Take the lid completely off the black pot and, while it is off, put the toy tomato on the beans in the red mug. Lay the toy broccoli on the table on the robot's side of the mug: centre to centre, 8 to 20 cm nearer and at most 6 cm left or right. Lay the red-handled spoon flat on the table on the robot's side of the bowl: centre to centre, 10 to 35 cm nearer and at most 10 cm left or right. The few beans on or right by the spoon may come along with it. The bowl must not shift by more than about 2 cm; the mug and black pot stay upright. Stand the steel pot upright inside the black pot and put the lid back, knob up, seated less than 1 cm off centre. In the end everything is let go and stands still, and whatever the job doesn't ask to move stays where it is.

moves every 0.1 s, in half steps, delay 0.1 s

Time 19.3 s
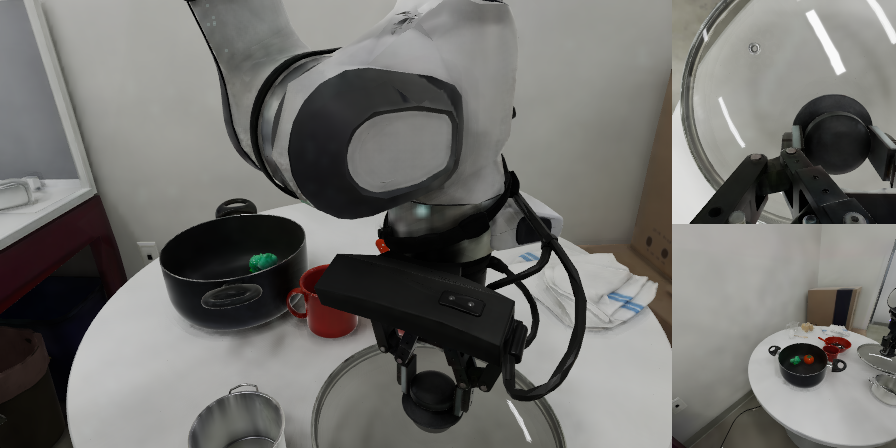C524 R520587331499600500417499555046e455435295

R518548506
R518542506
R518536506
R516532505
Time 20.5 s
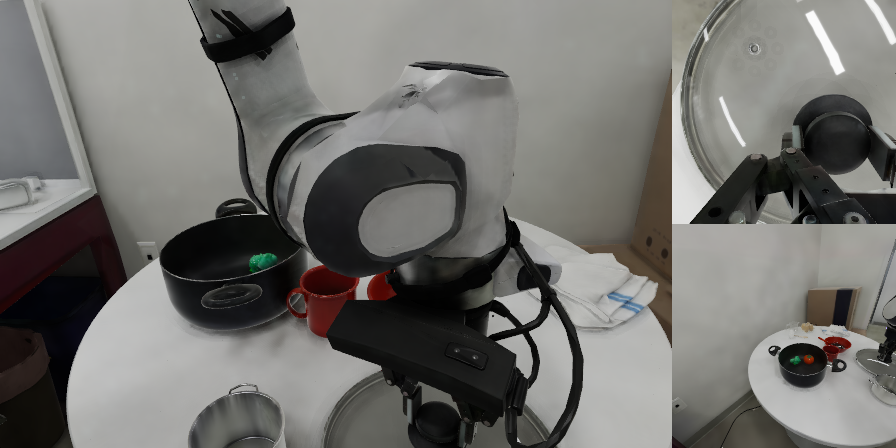C524 R521596331499600500417500555046e460441298

R508510506
R506508505
R503506502
hold
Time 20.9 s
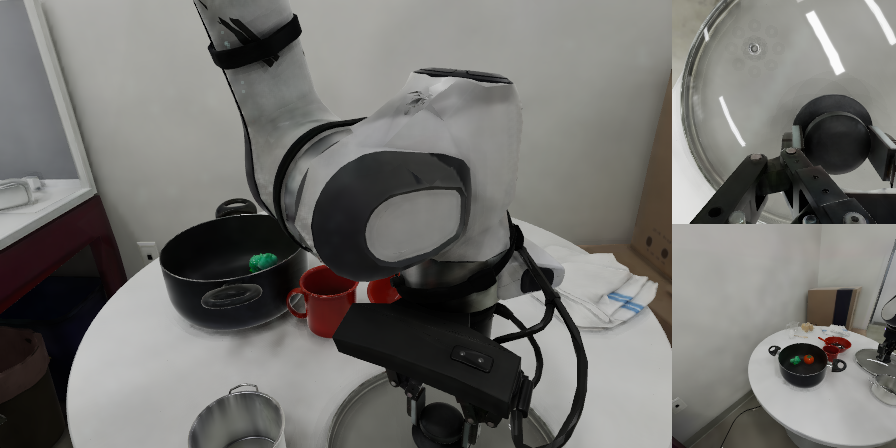C524 R522598332500600500417500555046e461442299

hold
hold
hold
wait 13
R498496499500500500514
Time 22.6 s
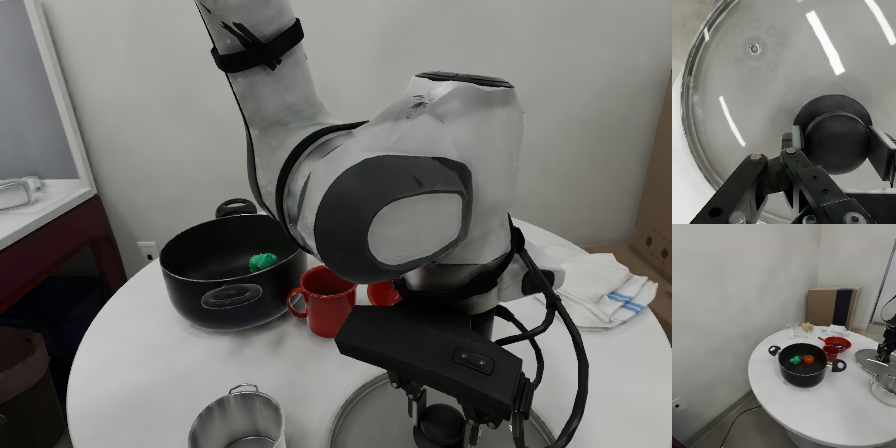C524 R523598332500600500417500555046e462442299

R498496499500500500514
R498496499500500500514
R497500498500500500508
R491508496
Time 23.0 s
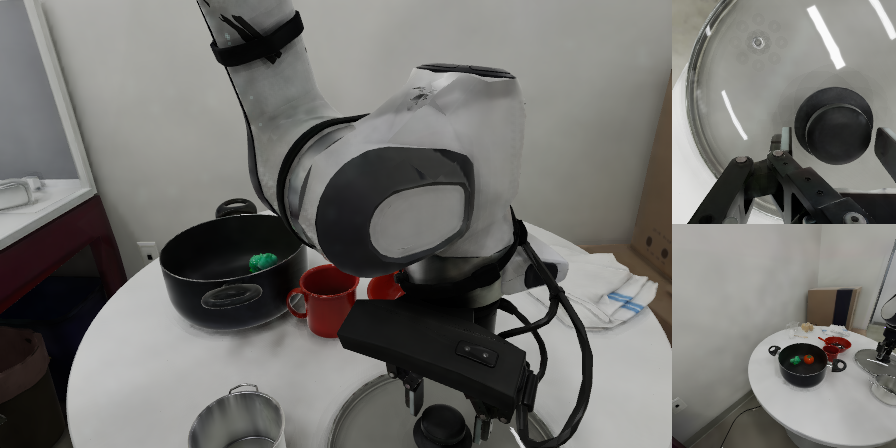C524 R524596332501600500417500555060e461442299

R489512494
R492512497
R498510499
R502508501
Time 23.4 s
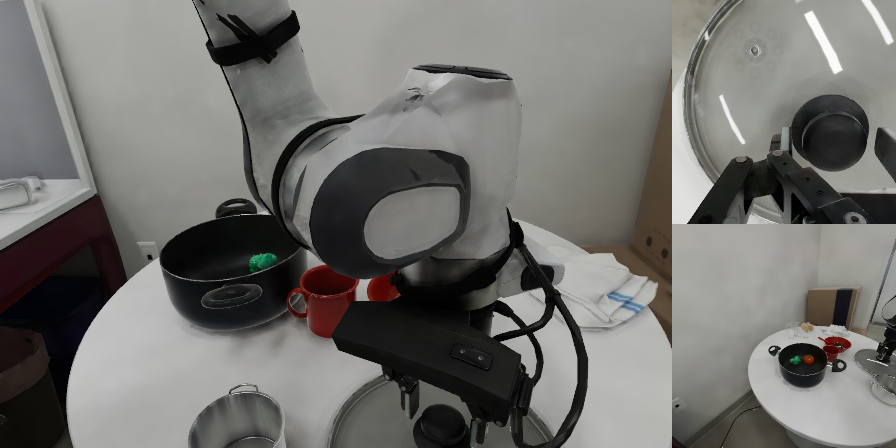C524 R522597331500600500417500555060e461442299

R503506502
R503506502
R503506502
R503506502
R503504502
R503504502
R505502504
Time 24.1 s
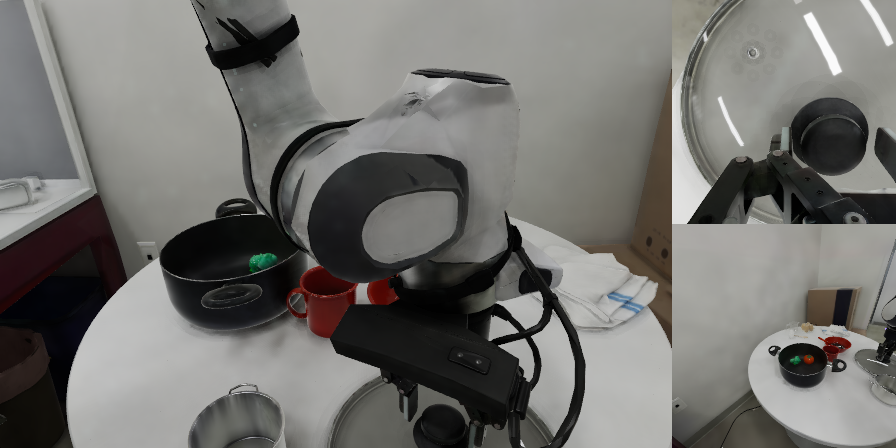C524 R522598331500600500417500555060e461442299

R505500504
R503500502
hold
hold
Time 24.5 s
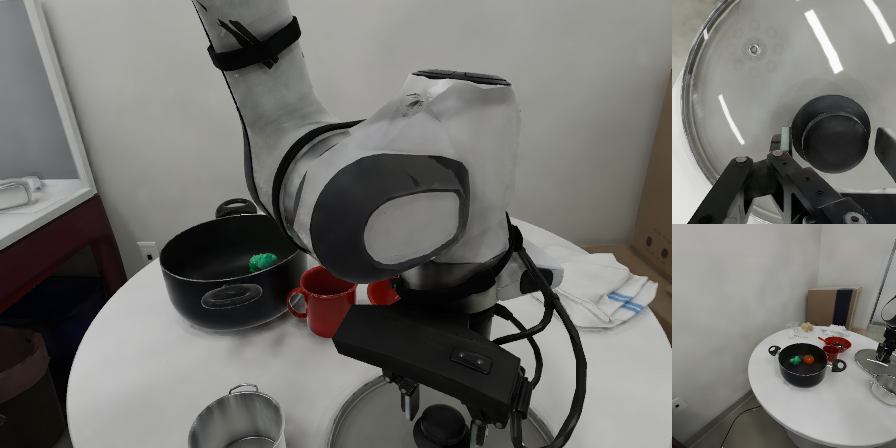C524 R522598332500600500417500555060e461442299

hold
R500482500500500500519
R500464500500500500519
R492442511500504500516
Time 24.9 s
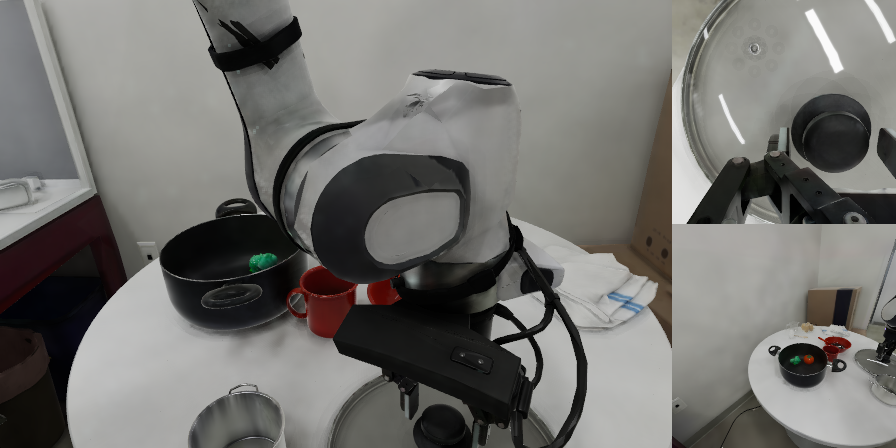C524 R523597332501600500416500555075e460441299

R479420522500508500507
R457418541497514500500
R439424555497520500500
R426438562497526500500
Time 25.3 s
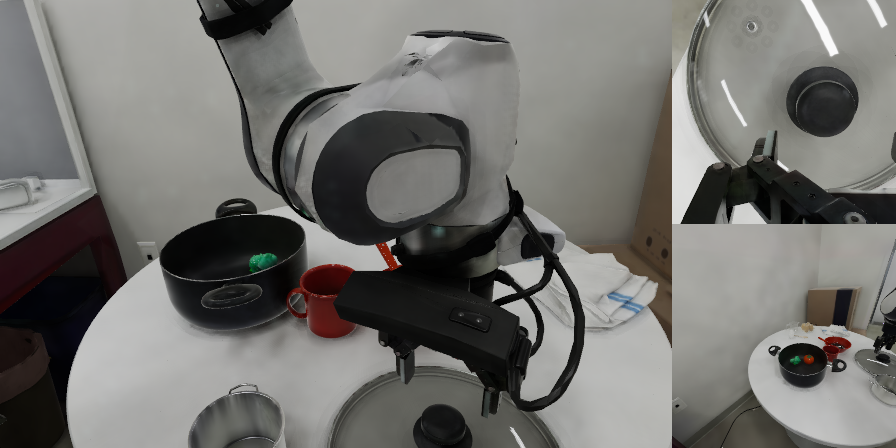C524 R521588340502600502419500559079e456437300

R423450563496530499500
R425460557496532499500
R429466555497534498500
R431468556497536498500
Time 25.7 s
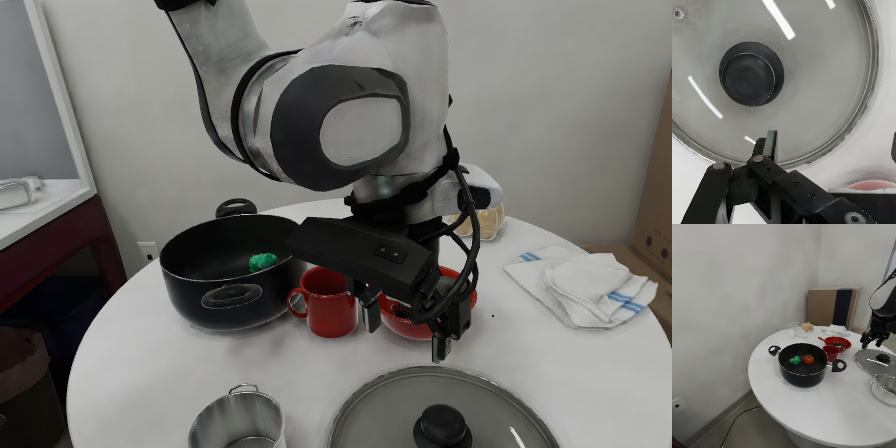C524 R513585351503600502427501568079e449435304

R434470555495538496500
R437472555496538495500
R438474553498536496500
R439474555498538496500
